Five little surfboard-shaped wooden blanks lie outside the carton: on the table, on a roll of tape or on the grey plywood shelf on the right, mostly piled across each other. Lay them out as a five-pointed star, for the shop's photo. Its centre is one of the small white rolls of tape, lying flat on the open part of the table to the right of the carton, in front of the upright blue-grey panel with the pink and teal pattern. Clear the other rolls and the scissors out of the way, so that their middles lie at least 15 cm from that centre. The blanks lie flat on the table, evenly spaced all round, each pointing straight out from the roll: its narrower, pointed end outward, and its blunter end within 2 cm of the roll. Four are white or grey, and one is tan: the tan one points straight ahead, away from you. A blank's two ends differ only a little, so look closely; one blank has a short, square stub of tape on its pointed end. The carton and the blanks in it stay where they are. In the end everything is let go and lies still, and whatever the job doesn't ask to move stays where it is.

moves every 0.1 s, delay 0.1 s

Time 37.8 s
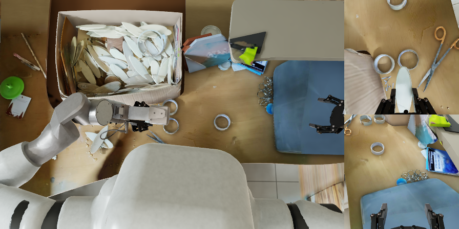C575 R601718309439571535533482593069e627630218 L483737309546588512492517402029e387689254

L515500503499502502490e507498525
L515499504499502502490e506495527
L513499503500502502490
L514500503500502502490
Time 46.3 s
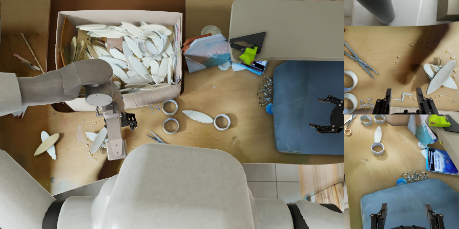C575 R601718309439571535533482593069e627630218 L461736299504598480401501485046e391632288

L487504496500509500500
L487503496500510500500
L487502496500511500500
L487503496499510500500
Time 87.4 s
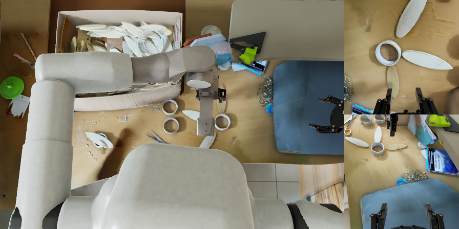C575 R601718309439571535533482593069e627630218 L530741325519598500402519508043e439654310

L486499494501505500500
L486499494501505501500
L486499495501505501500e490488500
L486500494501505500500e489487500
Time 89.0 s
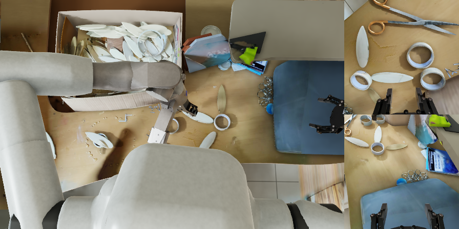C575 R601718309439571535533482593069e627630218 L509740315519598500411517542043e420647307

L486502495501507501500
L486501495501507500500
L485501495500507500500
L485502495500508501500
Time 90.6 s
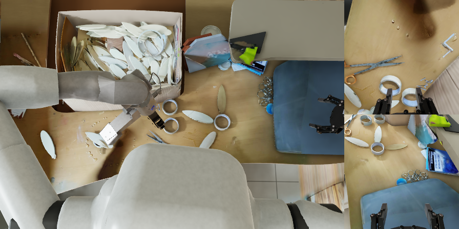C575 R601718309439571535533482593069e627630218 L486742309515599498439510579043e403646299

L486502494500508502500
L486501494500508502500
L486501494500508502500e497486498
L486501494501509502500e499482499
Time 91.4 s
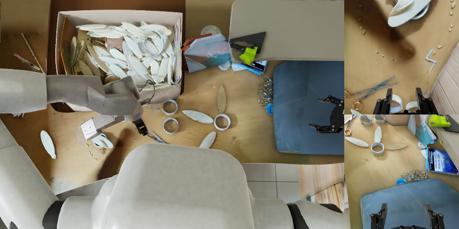C575 R601718309439571535533482593069e627630218 L475743305509600498461506592043e399642296

L485501496501509503500
L485501495501509503500
L485500495501509504500e505482500
L486500494500509504500e508479502
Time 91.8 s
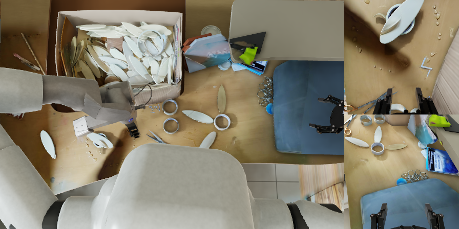C575 R601718309439571535533482593069e627630218 L469743303505600499473503596043e399636296

L485500497501509504500
L485500495501509504500
L485500494501509504500
L485500494501509505500
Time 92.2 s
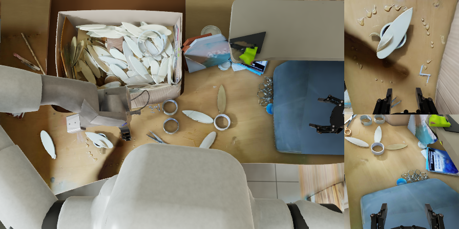C575 R601718309439571535533482593069e627630218 L464743302499600500486500599043e401630296

L486500494501509505500e508487502
L486500495500510505500e509487502
L484499495501510506500
L485499495501509506500
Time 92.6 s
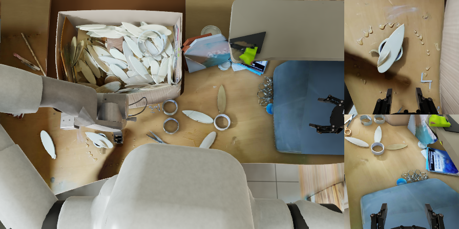C575 R601718309439571535533482593069e627630218 L458743300493600502500498600043e403626296

L486500494501510506500
L485499495501510506500
L486499494500509507500
L491499497500506505500
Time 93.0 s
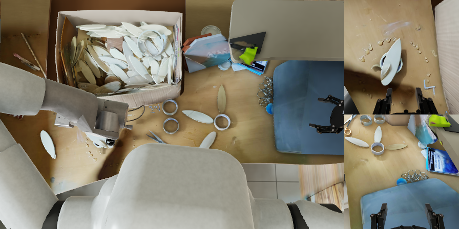C575 R601718309439571535533482593069e627630218 L452743298485599506514496599043e406622297

L492500497501506504500
L490500497501507505500
L489500496500507505500
L490499497501506505500
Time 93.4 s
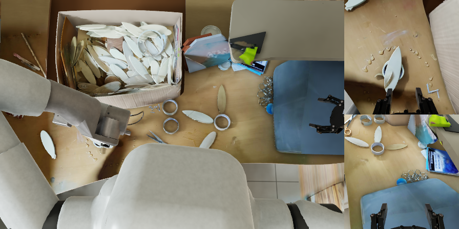C575 R601718309439571535533482593069e627630218 L449743297479597509524496597043e409621298

L492499497501504504500
L493500497500505504500
L493501498500505504500
L493501497500504504500
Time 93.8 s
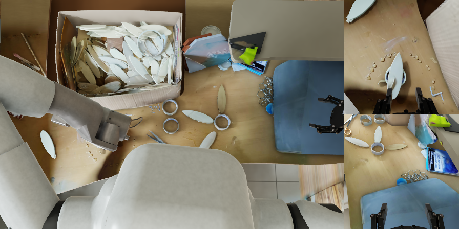C575 R601718309439571535533482593069e627630218 L446743296475596512531497595043e412619299

L493501497500504504500
L494501497500504504500
L494501498500504503500
L494501498500503503500
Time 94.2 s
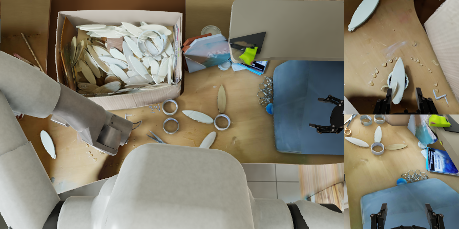C575 R601718309439571535533482593069e627630218 L444743296471595514536498593043e415619301

L494500498500503503500
L496500498500502502500
L495501498500502503500
L495501498500503503500e514497504
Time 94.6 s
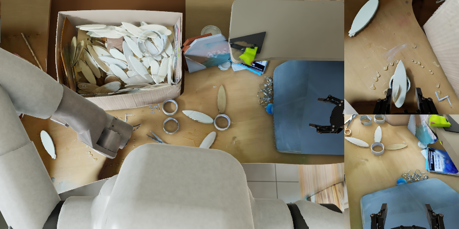C575 R601718309439571535533482593069e627630218 L442743295469594515540498592043e417619301

L495501497500504503500e515496504
L494500499501504504500
L494501498501503504500
L494502497500503504500
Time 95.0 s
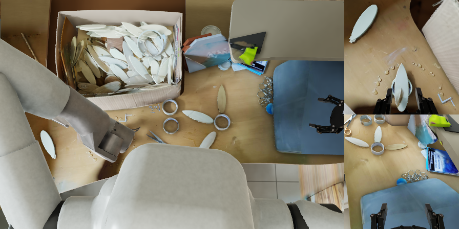C575 R601718309439571535533482593069e627630218 L440743295465592518544499590043e421619303

L497501498e508498502
L498500499
hold
hold
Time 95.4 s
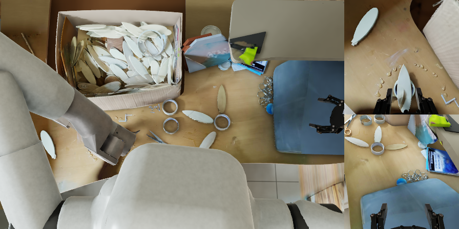C575 R601718309439571535533482593069e627630218 L440743294463591519546500589043e423619304

hold
L499502501500500500493
L499504501500500500493
L499505501500500500495
L499505500
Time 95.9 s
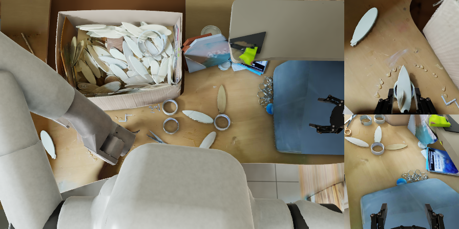C575 R601718309439571535533482593069e627630218 L439744295464591519546500589037e423620304

L499505500
L499504500
L499504500
L499504501
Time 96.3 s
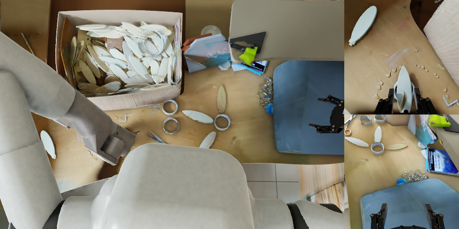C575 R601718309439571535533482593069e627630218 L439746294464591519546501589037e423622305

L499505501
L499505500
L499505500
L499503500
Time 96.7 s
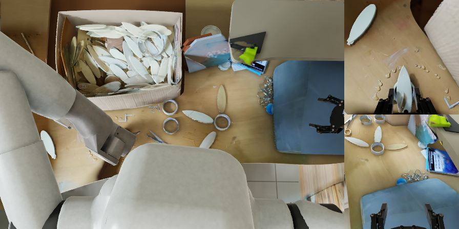C575 R601718309439571535533482593069e627630218 L439748295464591519546501589037e422624305

L499503500
L500504500
L500504501
L500503500
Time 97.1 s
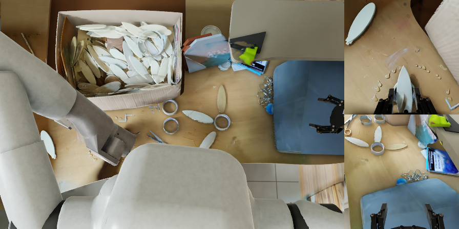C575 R601718309439571535533482593069e627630218 L439749294464591519546500589037e422626305

L500500500
hold
L500499500
hold
L500500500500500500463
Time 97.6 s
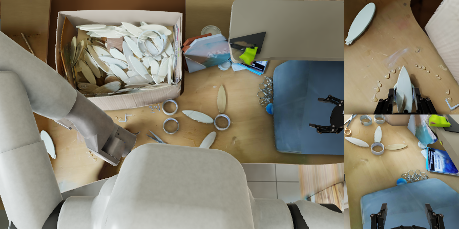C575 R601718309439571535533482593069e627630218 L439749295463591519546500589037e422626306

L500501499500500500463
L500501499500500500472
L500501499500500500472
L500501499499500500472
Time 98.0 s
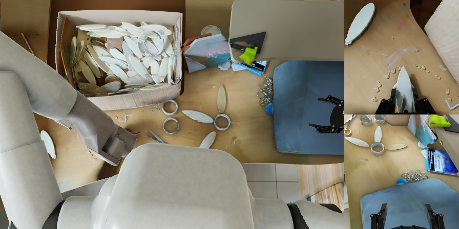C575 R601718309439571535533482593069e627630218 L439749295463591519547500589029e422626306

hold
hold
hold
hold
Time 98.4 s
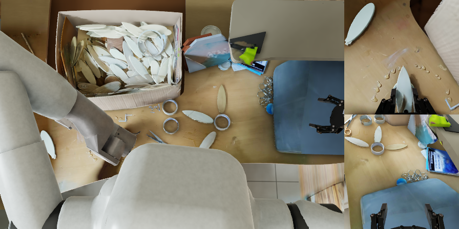C575 R601718309439571535533482593069e627630218 L439749295463591519547500588029e423625305

L501495499
L501489499
L517481500498498499490
L532477500496496498490
L531486506499497497490e523480498
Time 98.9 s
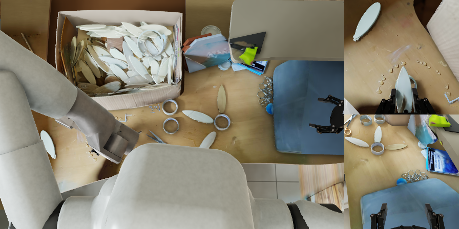C575 R601718309439571535533482593069e627630218 L443744293463592514544504590029e424621305

L522496506500497497490e521487500
L515500505500497499490
L515501503499496499490
L515501501499497498490
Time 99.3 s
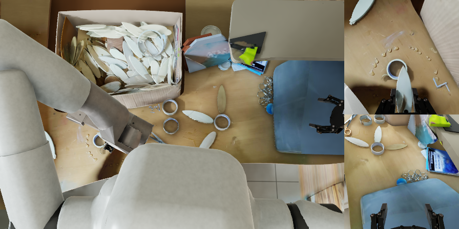C575 R601718309439571535533482593069e627630218 L451742294465593510539505592029e431617305

L515501501499496498490e510498501
L515501500499495498490e512497501
L516500504500495498490
L515500503499495498490
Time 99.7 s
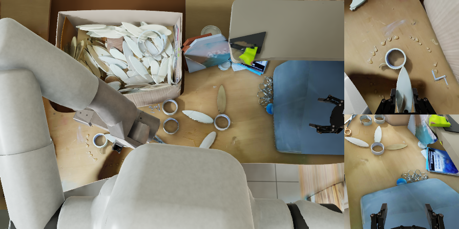C575 R601718309439571535533482593069e627630218 L457742293467594506533506594029e434618305

L515500502499495498490
L516500501499494498490
L516500501499494498490
L515500501499494498490e509499500
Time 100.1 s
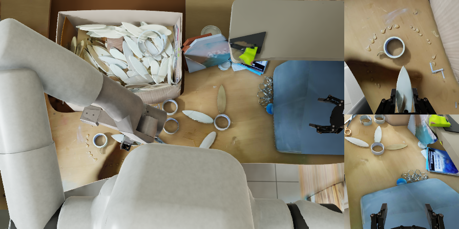C575 R601718309439571535533482593069e627630218 L463742294469595501525507597029e435619306

L515500501499494498490e510498500
L514499503500493499490
L516500502500492498490
L515500501499494498490
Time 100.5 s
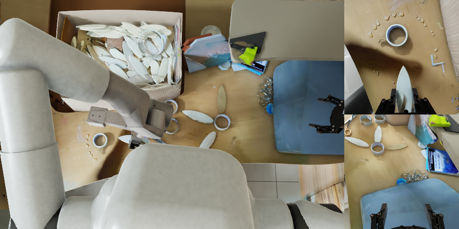C575 R601718309439571535533482593069e627630218 L469742293471596496515508599029e437619306

L514500501499493498490
L515500501499492498490e507499500
L515500501500493498490e509498500
L513499503500493499490
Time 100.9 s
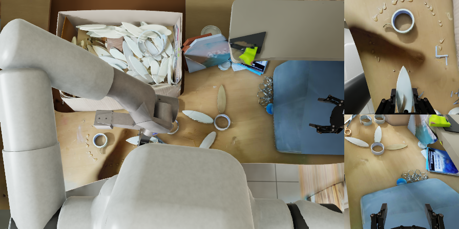C575 R601718309439571535533482593069e627630218 L475743293475596491504510599029e439621307

L514499502499492499490
L515500502500492499490
L515500501500492499490
L515500500499491498490
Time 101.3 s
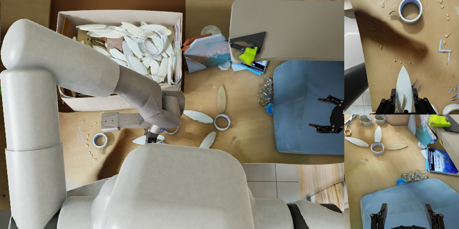C575 R601718309439571535533482593069e627630218 L480742293477597488492511599029e441621307

L515500501499492498490
L515500501499492499490
L516500501499491499490
L514500502500491499490
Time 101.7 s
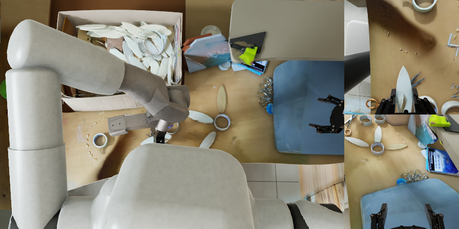C575 R601718309439571535533482593069e627630218 L486742293481597483480513597029e443622307

L514500501500491499490e500508502
L514500501499491499490e499510503
L515500499498491499490
L514500501499490499490
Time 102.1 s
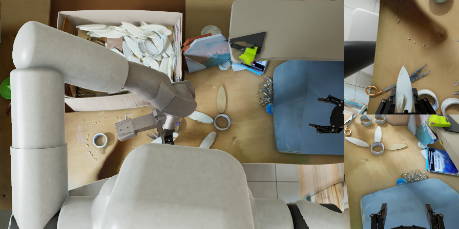C575 R601718309439571535533482593069e627630218 L492742292485597479467515593029e444624308

L514501501499490500490e501507502
L512501503500491500490e499510503
L515500500499491499490
L515500500499490499490
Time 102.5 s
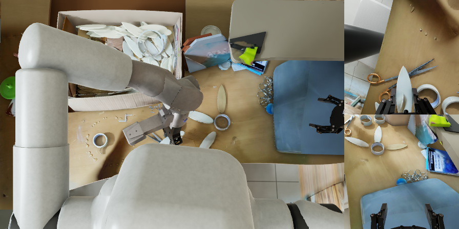C575 R601718309439571535533482593069e627630218 L497743292488596476454516587029e445626308

L514501501499490500490e499510502
L512501502499490501490e497513503
L516500499498489499490
L515501500499490499490
